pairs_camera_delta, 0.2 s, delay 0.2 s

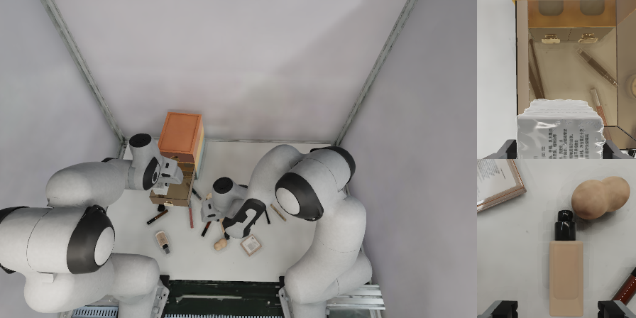R -56 252 1175, -1 57 82, -97 20 -15, 57. L -318 97 1101, -2 56 83, 99 9 -4, 43. Camera 1181, 2 -56 -83

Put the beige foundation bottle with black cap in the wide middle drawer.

R: position x=-9 y=-1 z=+7 rotation rx=+0.6 ry=-0.9 rz=+0.8 grip=+1 | L: position x=-1 y=+1 z=-2 rotation rx=-0.3 ry=-0.2 rz=+0.0 grip=-3
